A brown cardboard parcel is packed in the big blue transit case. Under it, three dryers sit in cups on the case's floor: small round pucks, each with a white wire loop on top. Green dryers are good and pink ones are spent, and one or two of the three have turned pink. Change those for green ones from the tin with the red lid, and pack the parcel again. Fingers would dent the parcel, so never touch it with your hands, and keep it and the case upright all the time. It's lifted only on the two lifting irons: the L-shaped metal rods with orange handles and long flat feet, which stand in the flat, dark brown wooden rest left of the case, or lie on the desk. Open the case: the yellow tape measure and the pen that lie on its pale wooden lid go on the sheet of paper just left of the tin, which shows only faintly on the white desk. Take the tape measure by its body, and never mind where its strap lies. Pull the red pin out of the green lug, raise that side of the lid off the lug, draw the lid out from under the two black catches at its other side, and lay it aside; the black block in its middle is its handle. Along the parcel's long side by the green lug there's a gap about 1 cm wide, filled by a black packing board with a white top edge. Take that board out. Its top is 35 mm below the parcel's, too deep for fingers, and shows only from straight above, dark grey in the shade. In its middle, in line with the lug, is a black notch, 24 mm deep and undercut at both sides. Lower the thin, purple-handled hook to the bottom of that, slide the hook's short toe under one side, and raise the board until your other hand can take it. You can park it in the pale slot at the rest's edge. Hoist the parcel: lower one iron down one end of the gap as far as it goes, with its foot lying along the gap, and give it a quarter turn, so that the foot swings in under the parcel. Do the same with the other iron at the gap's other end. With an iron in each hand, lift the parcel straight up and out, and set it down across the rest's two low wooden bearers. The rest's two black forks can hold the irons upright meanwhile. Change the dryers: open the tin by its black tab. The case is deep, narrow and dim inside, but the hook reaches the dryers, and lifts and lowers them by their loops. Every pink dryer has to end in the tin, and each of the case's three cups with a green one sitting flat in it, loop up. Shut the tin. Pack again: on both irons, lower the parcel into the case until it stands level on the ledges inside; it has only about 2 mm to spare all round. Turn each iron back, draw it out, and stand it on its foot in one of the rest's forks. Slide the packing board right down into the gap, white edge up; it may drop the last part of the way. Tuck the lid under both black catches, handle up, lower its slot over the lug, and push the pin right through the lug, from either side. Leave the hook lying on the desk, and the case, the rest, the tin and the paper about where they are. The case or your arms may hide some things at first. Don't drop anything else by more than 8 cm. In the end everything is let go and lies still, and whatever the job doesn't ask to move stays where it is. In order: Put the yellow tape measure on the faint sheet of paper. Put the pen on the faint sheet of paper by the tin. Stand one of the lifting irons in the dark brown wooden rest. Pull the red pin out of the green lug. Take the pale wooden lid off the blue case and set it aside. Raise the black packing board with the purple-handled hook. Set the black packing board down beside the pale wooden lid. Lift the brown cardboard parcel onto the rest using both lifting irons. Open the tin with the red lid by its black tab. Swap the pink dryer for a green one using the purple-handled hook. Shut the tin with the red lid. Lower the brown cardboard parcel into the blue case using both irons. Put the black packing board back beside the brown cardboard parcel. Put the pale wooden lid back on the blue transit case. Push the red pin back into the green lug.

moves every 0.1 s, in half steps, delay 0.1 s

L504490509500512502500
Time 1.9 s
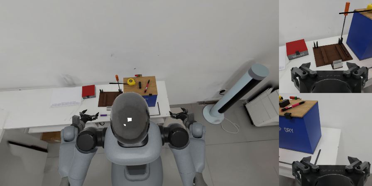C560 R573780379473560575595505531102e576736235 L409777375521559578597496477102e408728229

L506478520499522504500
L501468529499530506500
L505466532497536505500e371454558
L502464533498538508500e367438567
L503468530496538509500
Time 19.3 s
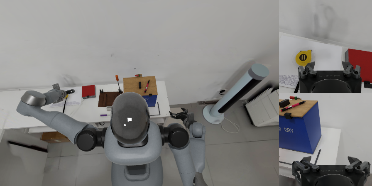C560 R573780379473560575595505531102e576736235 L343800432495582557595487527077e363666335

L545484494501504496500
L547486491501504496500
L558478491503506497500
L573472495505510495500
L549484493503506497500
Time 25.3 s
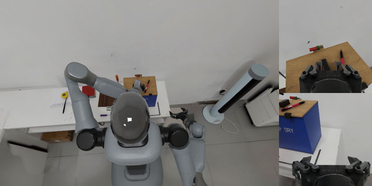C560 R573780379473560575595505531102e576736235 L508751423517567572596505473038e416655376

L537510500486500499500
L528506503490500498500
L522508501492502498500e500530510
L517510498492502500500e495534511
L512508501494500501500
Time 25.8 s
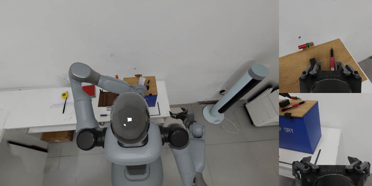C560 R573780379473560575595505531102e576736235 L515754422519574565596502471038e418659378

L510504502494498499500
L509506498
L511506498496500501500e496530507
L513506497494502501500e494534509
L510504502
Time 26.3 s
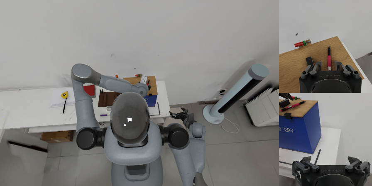C560 R573780379473560575595505531102e576736235 L518756422519577561596500471038e418664380

hold
hold
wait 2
L502510500
L503520503
L501524504
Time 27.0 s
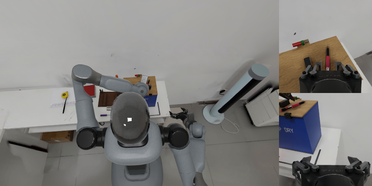C560 R573780379473560575595505531102e576736235 L519757423519577561596500471038e418667380

L499522506
L501518506e499526506
L501514506e497526505
L499510506
L496508507
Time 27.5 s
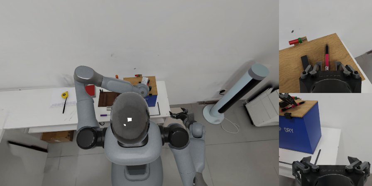C560 R573780379473560575595505531102e576736235 L519761424519577561596500470038e419671381

L498510508
L499512506
L499508504500500500462
L498504500500500500462e498512501
L498500501500498500473
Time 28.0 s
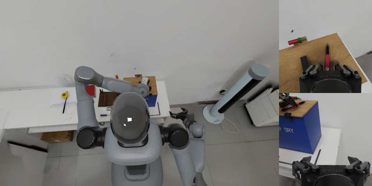C560 R573780379473560575595505531102e576736235 L520763425519577561596500470009e419672382

L498500501500498500491
L498500501500500500491
L498500501500500500491
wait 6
L498478500
L498456500
L492448500504498501491
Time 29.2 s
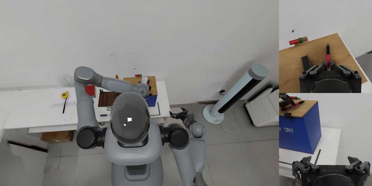C560 R573780379473560575595505531102e576736235 L519759425519577561596499471009e418672381

L482458496505496503491
L463468489507494504491
L447470488511494505491
L434484484511494505491
L430494482509494506491e472458479
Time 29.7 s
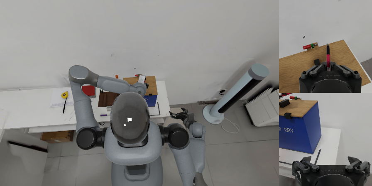C560 R573780379473560575595505531102e576736235 L509750424513572568597504476009e413665378

L426498481509494506491e477450476
L456496487505496503491
L452506487503496503491
L437504489507494504491
L424510484507494506491e477462474
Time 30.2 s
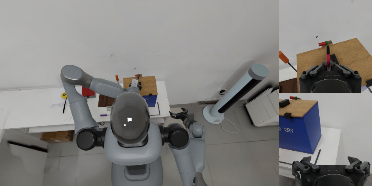C560 R573780379473560575595505531102e576736235 L493750421507568573598509482009e406659373

L456506486e496456481
L453506491503496503491
L438510492503494503491
L423516486503494505491
L453508491e490474481
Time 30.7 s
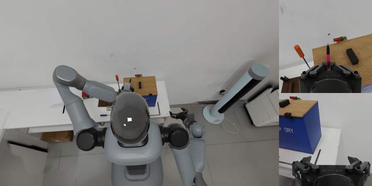C560 R573780379473560575595505531102e576736235 L478752419502565576598512486009e400654368

L453512491501496502491e494470482
L439510496503496503491
L424518490501494504491
L454510493
L456514496500496500491
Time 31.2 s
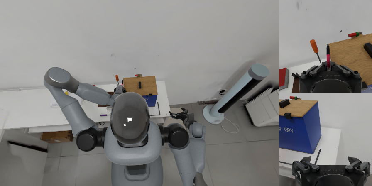C560 R573780379473560575595505531102e576736235 L464755417498564577598515490009e393651362

L440516500500496500491e472490473
L425522497500494502491e465490465
L453510497
L453518497498496501491
L442520503498496500491
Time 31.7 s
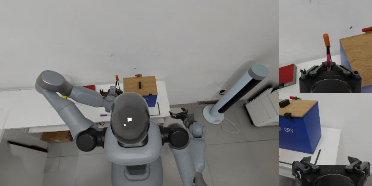C560 R573780379473560575595505531102e576736235 L452759417496564577599515493009e385650355

L425524503496494501491
L452514503
L454514505498496500491
L441520507499496498491
L424526507496492499491
